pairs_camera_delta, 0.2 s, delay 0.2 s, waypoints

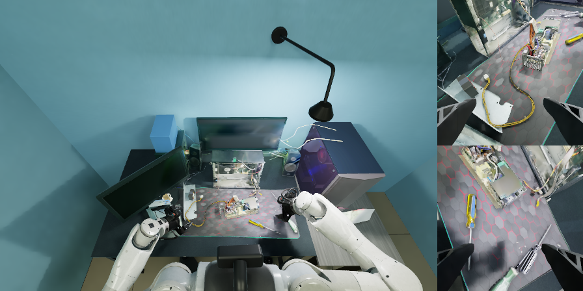R 325 334 1020, -26 35 90, 41 -80 43, 82. L -170 365 1006, 53 3 85, 62 66 -41, 82. Camera 1165, -1 -65 -76

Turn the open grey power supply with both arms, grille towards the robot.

R: position x=-15 y=-1 z=+14 rotation rx=-2.1 ry=+0.0 rz=-5.3 | L: position x=+20 y=-1 z=+14 rotation rx=-2.1 ry=+0.4 rz=+4.0
